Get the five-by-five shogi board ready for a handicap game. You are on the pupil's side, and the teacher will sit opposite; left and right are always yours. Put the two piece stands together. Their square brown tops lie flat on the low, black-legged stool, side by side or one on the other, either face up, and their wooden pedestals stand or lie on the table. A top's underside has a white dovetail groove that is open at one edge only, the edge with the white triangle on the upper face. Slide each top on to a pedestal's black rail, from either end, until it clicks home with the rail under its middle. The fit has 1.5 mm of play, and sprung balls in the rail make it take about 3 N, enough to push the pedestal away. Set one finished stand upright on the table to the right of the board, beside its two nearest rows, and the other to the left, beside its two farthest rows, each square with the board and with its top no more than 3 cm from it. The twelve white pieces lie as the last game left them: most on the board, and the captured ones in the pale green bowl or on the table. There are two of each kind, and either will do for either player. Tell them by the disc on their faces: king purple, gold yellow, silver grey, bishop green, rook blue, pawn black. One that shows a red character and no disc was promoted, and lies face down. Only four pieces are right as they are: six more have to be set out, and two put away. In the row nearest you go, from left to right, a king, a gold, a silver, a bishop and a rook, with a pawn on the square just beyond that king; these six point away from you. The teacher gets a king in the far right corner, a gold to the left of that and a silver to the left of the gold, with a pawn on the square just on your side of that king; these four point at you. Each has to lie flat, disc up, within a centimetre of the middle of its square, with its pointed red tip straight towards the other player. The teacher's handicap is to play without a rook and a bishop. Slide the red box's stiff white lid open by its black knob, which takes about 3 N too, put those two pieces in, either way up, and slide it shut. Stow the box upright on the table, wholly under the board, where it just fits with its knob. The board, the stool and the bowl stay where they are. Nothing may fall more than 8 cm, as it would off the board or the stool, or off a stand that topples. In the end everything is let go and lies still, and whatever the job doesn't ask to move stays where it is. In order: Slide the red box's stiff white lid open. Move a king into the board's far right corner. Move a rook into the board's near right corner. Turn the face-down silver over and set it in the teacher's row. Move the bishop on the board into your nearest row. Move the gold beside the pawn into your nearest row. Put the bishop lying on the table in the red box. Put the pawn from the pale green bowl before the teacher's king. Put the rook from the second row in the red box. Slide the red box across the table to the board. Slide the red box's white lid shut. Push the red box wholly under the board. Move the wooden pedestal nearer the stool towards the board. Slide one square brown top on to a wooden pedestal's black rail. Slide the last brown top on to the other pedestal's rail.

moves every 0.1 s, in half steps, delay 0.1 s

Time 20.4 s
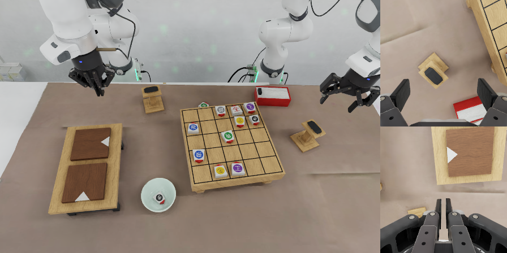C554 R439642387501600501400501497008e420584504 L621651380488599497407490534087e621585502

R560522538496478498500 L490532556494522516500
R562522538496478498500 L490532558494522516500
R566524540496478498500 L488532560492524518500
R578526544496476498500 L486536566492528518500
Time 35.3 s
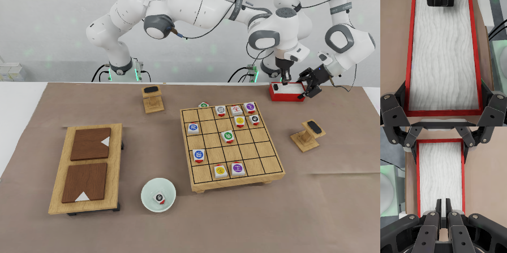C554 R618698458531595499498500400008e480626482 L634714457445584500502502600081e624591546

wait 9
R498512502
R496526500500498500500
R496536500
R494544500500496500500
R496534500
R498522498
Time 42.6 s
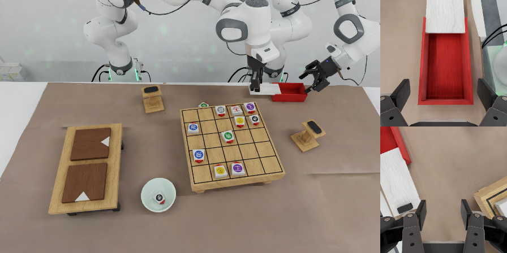C554 R579682435524597491462501407050e454599484 L636701456445583500501501600087e621593551

R472476414492536502500 L488442516
R470476400492538502500 L488434518
R476478412492532502500 L490444516
R476480408490532502500 L490452516
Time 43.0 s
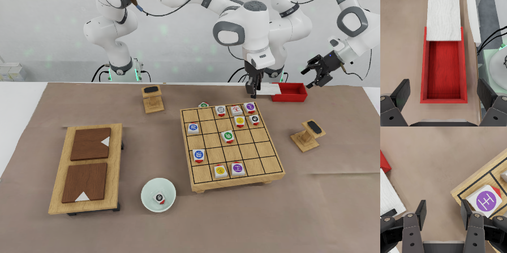C554 R575682424522597488449501414050e453600483 L636694457444583500501501600087e619595555

R478482402490534502500 L488458516
R474484392490538502500 L488460516
R482484406490532502500 L488466514
R482484402490532502500 L488474514
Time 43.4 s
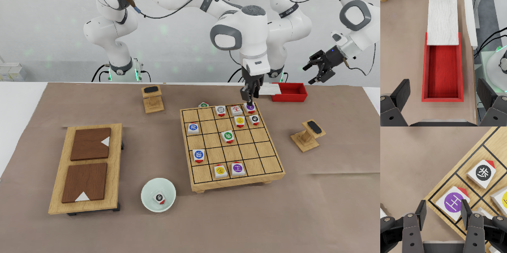C554 R569681412519597484436500424050e453601481 L636689457445583500501501600087e618597558

R480484398488534500500 L488482512
R476482388488538500500 L488488512
R480482404488532500500 L488488512
R480482404488534500500 L488488512
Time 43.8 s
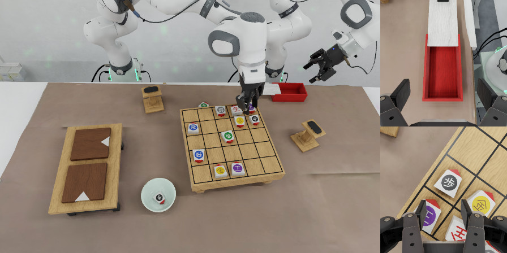C554 R566681402517597481426500432050e454603478 L636688457445583500501501600087e617597558

R478482400488536500500 L490490512
R474480390486538500500 L492494508
R480480404486532500500 L494498506
R480480402486532500500 L494504502
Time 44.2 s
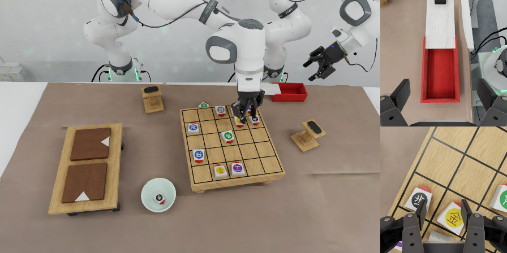C554 R562682390515596476417499444050e455605475 L635686459446584500502501600087e616599560

R478482400486534500500 L496508502
R474480390486538498500 L496508500
R480480406486532500500 L500506498
R480480402486532500500 L502504496e496494490
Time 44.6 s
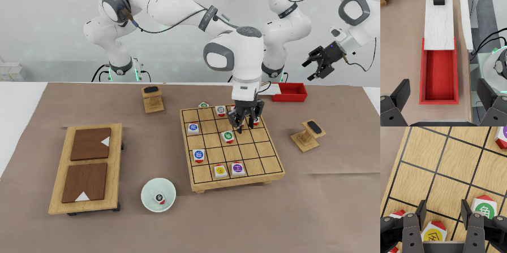C554 R558682379513595473410500456050e456608472 L635686459446584500502501600087e616599561

R480478398486534500500 L502502496e494492490
R476478390484538500500 L502502496
R482478404486532500500 L502502496
R484478408484532500500 L500500494
